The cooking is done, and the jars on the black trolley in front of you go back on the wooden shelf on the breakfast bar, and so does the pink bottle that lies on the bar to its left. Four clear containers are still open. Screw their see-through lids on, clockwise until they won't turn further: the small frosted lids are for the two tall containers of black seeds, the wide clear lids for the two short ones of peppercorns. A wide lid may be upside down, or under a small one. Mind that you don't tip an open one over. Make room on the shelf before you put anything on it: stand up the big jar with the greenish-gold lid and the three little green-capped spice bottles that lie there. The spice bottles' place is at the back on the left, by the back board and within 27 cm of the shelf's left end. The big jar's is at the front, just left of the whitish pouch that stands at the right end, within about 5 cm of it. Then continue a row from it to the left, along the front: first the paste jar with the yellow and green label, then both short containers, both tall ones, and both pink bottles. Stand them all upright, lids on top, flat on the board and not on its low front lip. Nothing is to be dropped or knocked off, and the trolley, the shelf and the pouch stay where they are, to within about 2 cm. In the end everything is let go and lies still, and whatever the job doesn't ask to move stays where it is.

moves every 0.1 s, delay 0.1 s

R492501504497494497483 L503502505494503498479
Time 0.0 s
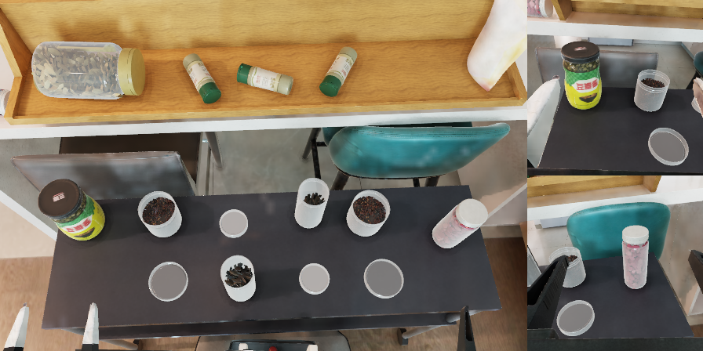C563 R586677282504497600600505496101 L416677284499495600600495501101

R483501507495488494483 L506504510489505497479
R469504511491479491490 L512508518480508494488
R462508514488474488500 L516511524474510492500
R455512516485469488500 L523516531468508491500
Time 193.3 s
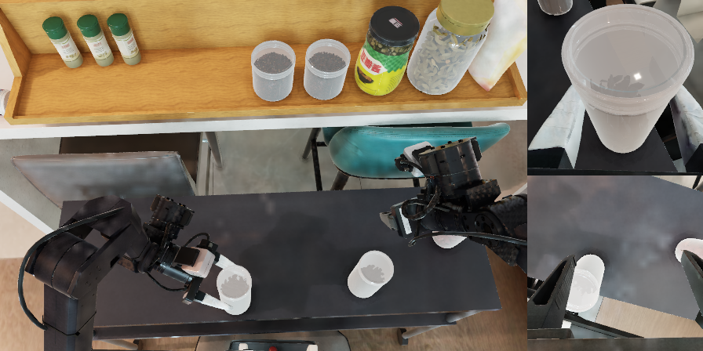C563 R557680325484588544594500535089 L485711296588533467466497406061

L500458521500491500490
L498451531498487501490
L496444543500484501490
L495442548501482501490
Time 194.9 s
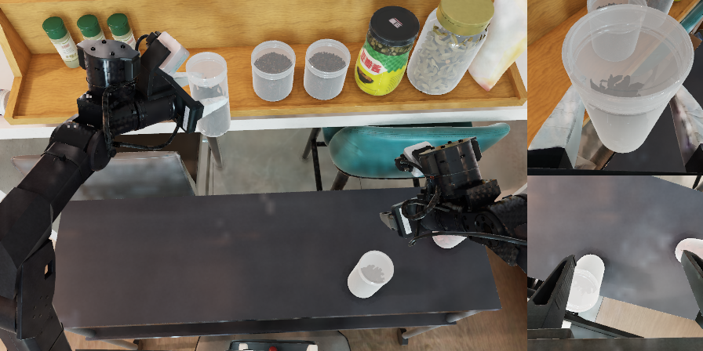C563 R557680325484588544594500535089 L476645368567539563570496429061

L509498549509482500490
L510508538507485499490
L509514520504492499490
L507513507504498498490
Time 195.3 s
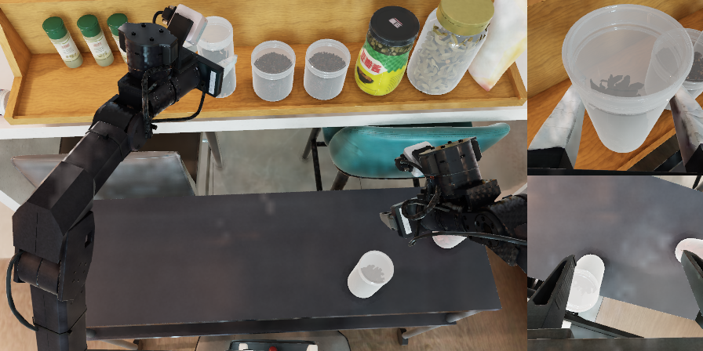C563 R557680325484588544594500535089 L477648387547534581586502449061

L503504500503500498490
L502496498
L502488498503501499490
L502487498503501499490
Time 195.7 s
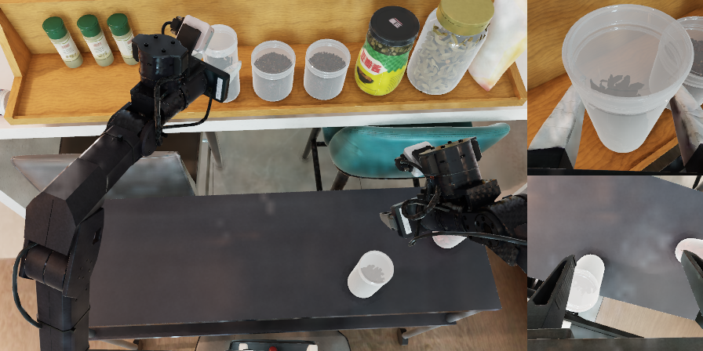C563 R557680325484588544594500535089 L478654388546534582587502451061

L502487498503501499490
L502486498504501498490
L502489499503501499490
L501495499
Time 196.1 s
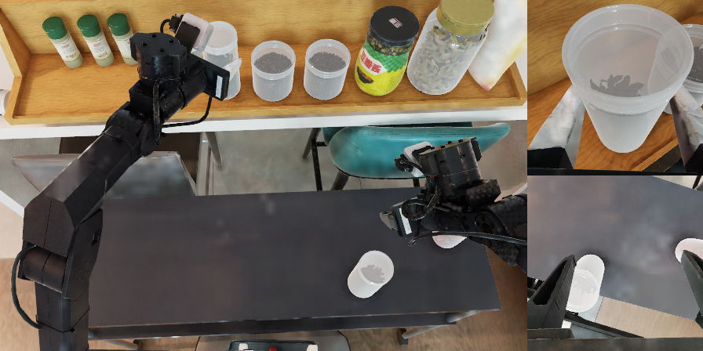C563 R557680325484588544594500535089 L478651388546531583587503450061

hold
hold
hold
L501505499
L502509499
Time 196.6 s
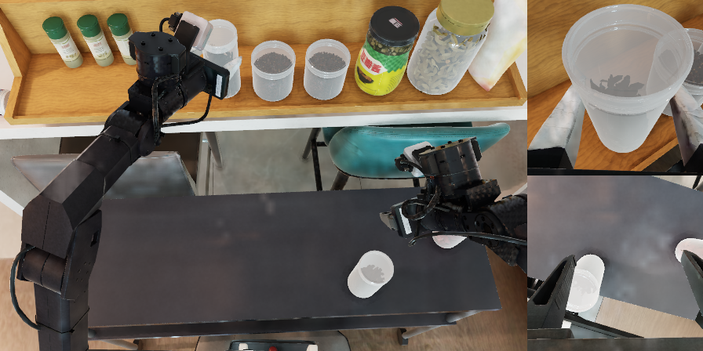C563 R557680325484588544594500535089 L479650387547531583587503450061

L502512499500501500490
L502511499
L501506499
L500502499
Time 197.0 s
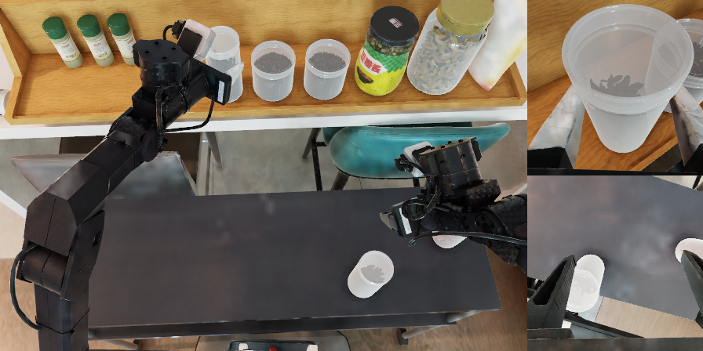C563 R557680325484588544594500535089 L479654387548530583586503449061

L500500500500500500514
L499500500500500500513
L499501500500500500510
hold
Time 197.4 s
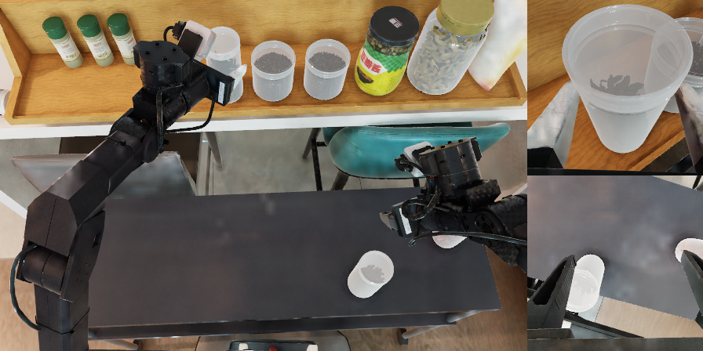C563 R557680325484588544594500535089 L480654387548530583586503449072

L499502500
L499502500
L500502500
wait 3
L495498491
L490494482
L485488473
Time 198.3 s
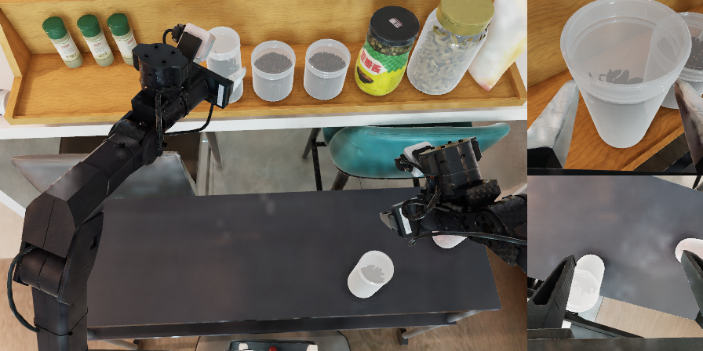C563 R557680325484588544594500535089 L479655385548531582586503449072

L483482468
L488488466500506502512
L495494466498513504512
L507508462495518505507
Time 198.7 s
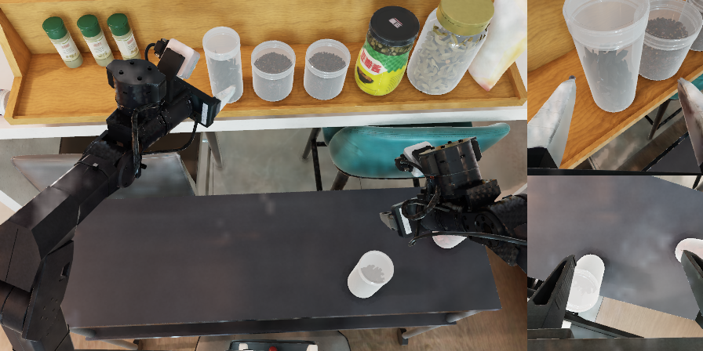C563 R557680325484588544594500535089 L475650373553532578582504442080

L517517459494521506500
L529527459493524506500
L536531461494526504500
L541535463494527503500
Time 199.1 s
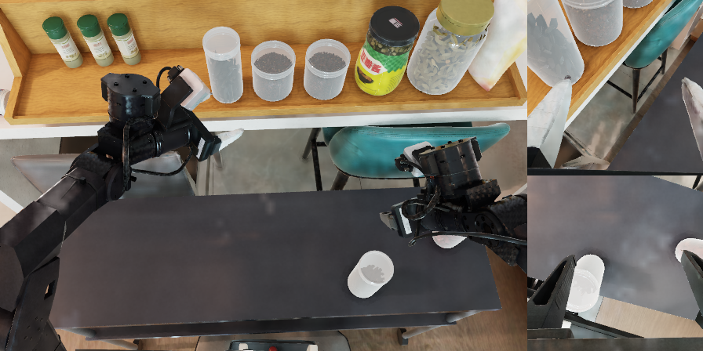C563 R557680325484588544594500535089 L482657357572541556559506420083

L542540465494526503500
L543541467494525503500
L543542467495525502500
L543541468496524501500
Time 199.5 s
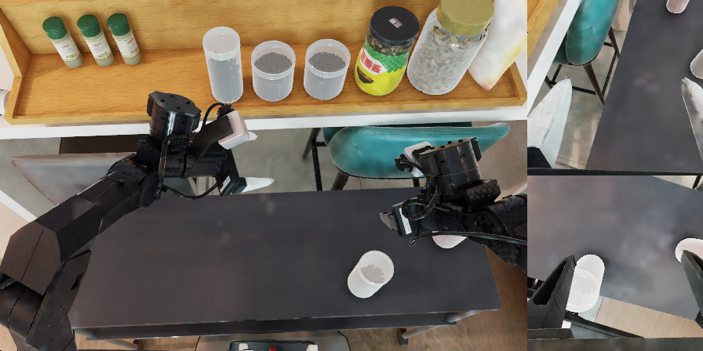C563 R557680325484588544594500535089 L499671342585547524525502403083

L542541468496524501500
L542541468497524500500
L542541469498523499500
L542542468499522498500
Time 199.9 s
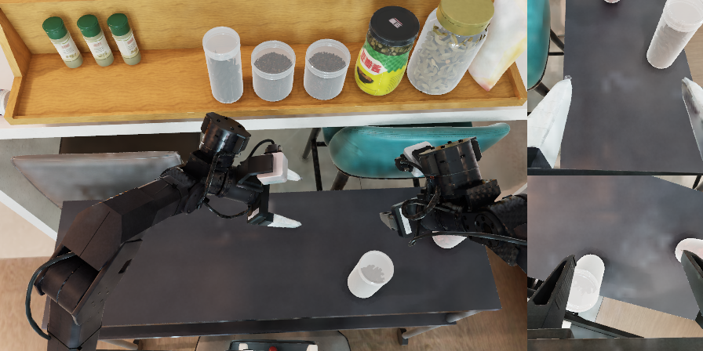C563 R557680325484588544594500535089 L514686328588547492491499400083

L542541468499521498500
L538538470499519498500
L534534473500517497500
L525527480500513497500
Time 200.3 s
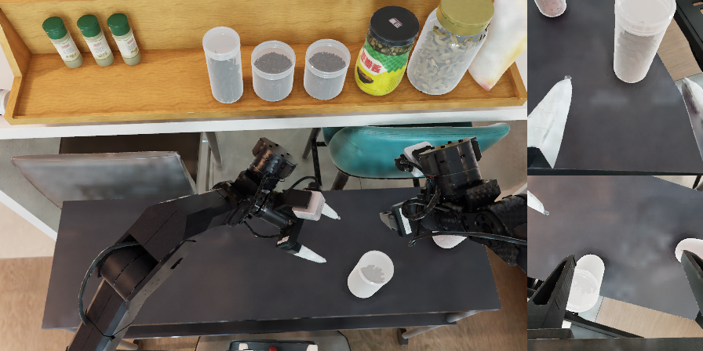C563 R557680325484588544594500535089 L529701316584544467464499407083

L518520485500509498500
L510510493501504499500
L505502498
L502498501
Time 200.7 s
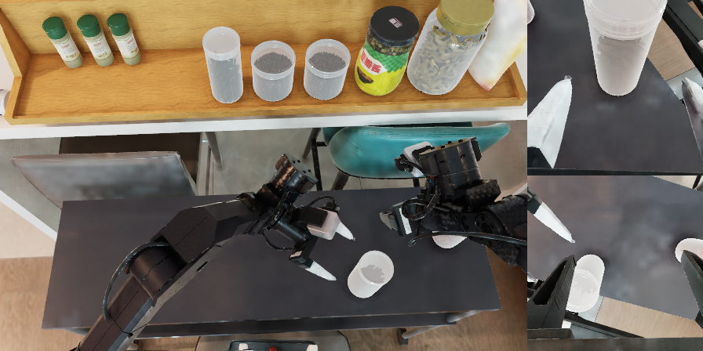C563 R557680325484588544594500535089 L535708310580542458454499411083

L502498501
L502498501
L501499501
L501499500
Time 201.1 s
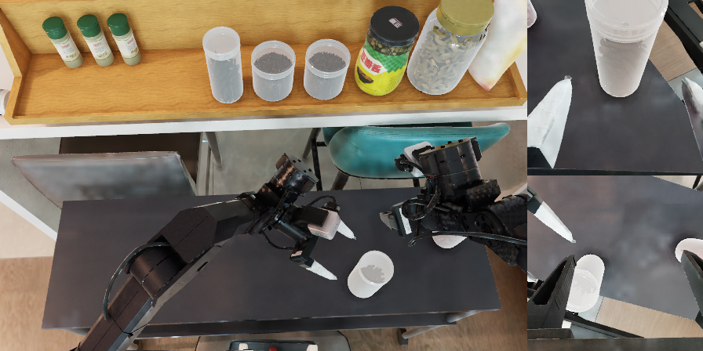C563 R557680325484588544594500535089 L535708310581542458454500411083

hold
L508502495
L516504491
L522508487
L524514486
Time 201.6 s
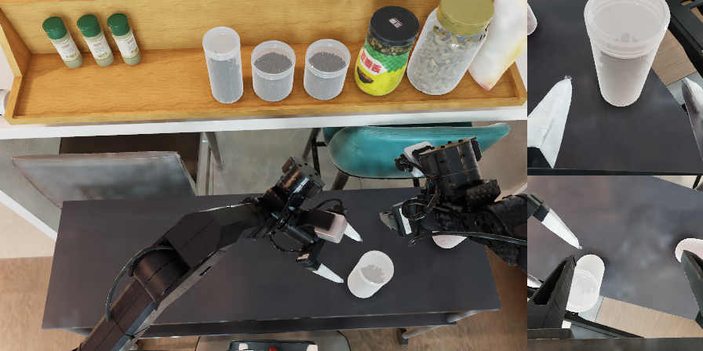C563 R557680325484588544594500535089 L539708308581541459454501411083

L521514489
L518512490
L515509493
L514508494
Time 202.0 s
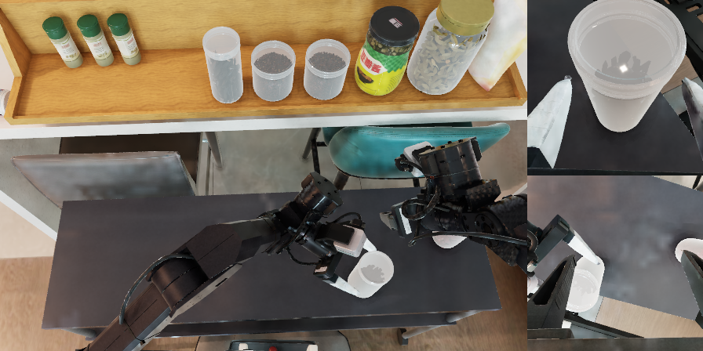C563 R557680325484588544594500535089 L547712304581542458454501411083

L508505497500501500460
L503503499500501500460
L500501501499500500460
L499501501499500500460
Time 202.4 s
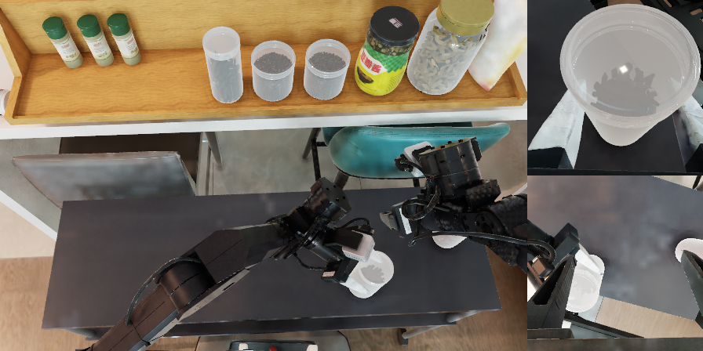C563 R557680325484588544594500535089 L550713302581542458453502412061

L499501501499500500460
L499501500499500500460
hold
hold
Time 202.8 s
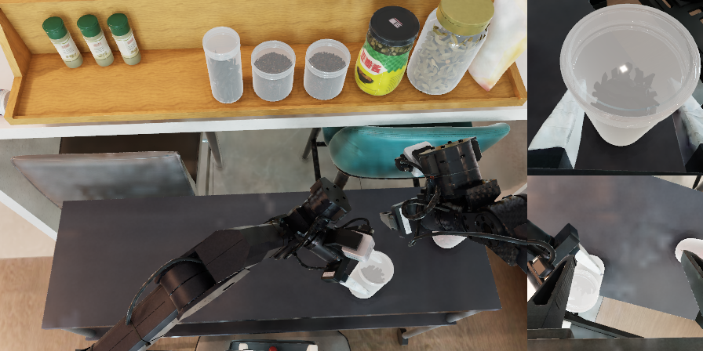C563 R557680325484588544594500535089 L550713302580541457453501412061

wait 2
L500492500
L500483500
L495478502501502497490
L491472506504505493490
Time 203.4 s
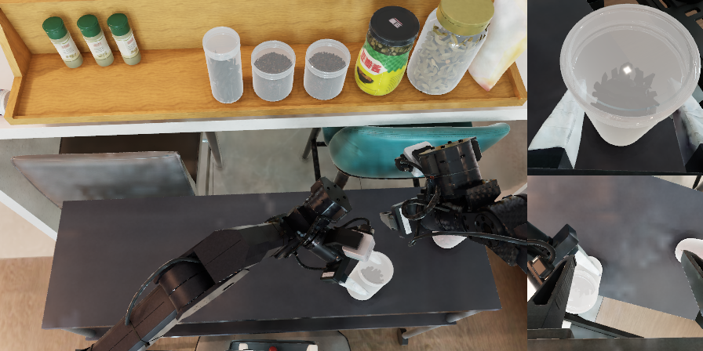C563 R557680325484588544594500535089 L549712301580542456452499412061

L480477519502503493490
L472484529498500494490
L465486543496493498490
L461486551495488502490
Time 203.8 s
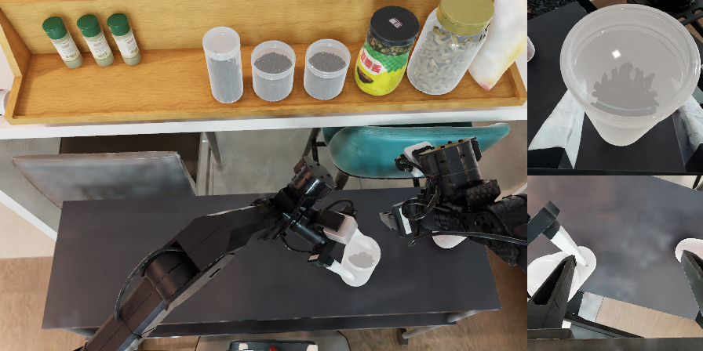C563 R557680325484588544594500535089 L542705309581535453449503414061

L463475553497482505490
L466465553499479506490
L469452549502477505490
L469448546504475505490
